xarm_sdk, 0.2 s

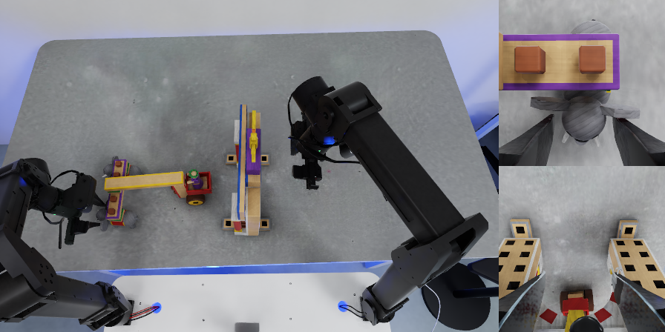R 301 -111 197, 1 26 -97, -100 3 0, 52. L 227 375 57, 2 -35 -94, -100 -3 -1, 47. Camera 5 -8 847, 41 0 -91, -1 -100 0
right.set_servo_cartesian([300.7, -111.0, 196.7, -180.0, 15.0, -91.6])
right.set_gripper_position(501)
left.set_servo_cartesian([227.1, 374.7, 56.8, -179.6, -20.6, -88.5])
left.set_gripper_position(458)

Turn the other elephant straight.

right.set_servo_cartesian([301.0, -110.8, 197.0, -179.8, 15.0, -91.6])
right.set_gripper_position(496)
left.set_servo_cartesian([228.6, 387.6, 98.1, -179.4, -20.8, -87.0])
left.set_gripper_position(459)
